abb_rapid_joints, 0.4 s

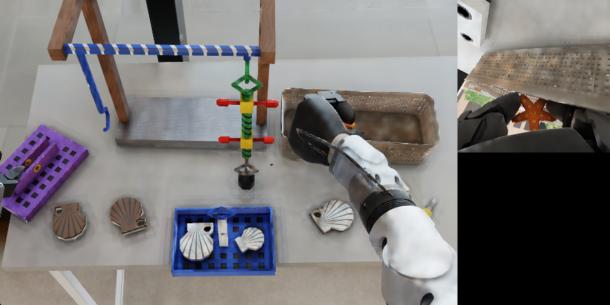R joints -65 -20 83 67 -69 1 -21, 464 -130 65, 52 -59 -62, 50 79 -34, 26, tips -20 82 124, -19 116 116, -53 60 56. L joints -38 53 -27 42 -36 43 25, 377 368 69, 57 -32 -76, 48 88 -1, 38, tips 4 58 128, 3 105 132, 42 40 58. Camera -3 -1 702, 55 5 -83, 6 -100 -2
T_ROB_R: MoveAbsJ [-64.7,-19.7,83.1,67.4,-69.0,0.9,-21.1], vmax, fine, tool0;
T_ROB_R: g_MoveTo 26.3;
T_ROB_R: Set_thumb [-20.1,82.0,123.6];
T_ROB_R: Set_index [-18.5,116.0,115.7];
T_ROB_R: Set_middle [-53.3,59.9,56.5];
T_ROB_L: MoveAbsJ [-38.2,53.0,-26.7,41.8,-35.8,43.1,24.9], vmax, fine, tool0;
T_ROB_L: g_MoveTo 38.4;
T_ROB_L: Set_thumb [3.5,58.4,128.4];
T_ROB_L: Set_index [3.4,104.9,132.3];
T_ROB_L: Set_middle [42.3,40.4,58.5];

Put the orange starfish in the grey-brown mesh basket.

T_ROB_R: MoveAbsJ [-64.9,-19.4,83.1,68.6,-69.0,0.4,-21.7], vmax, fine, tool0;
T_ROB_R: g_MoveTo 0.0;
T_ROB_R: Set_thumb [-20.1,81.8,123.6];
T_ROB_R: Set_index [-18.6,116.3,115.7];
T_ROB_R: Set_middle [-53.3,59.9,56.4];
T_ROB_L: g_MoveTo 44.9;
T_ROB_L: Set_thumb [3.4,59.0,128.4];
T_ROB_L: Set_index [3.3,104.4,132.2];
